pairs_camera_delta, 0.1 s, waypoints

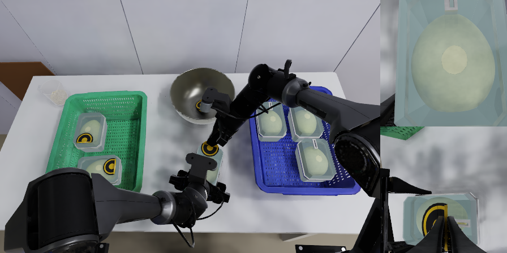R 59 39 665, -50 64 59, 28 -52 80, 2. L 36 159 702, 17 -1 99, 95 28 -16, 81. Camera 728, -4 -50 -87

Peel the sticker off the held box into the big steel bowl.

R: position x=+3 y=-11 z=-5 rotation rx=+1.1 ry=-0.3 rz=+0.6 grip=-2 | L: position x=-1 y=+5 z=+5 rotation rx=-1.0 ry=-0.9 rz=+0.0 grip=-13
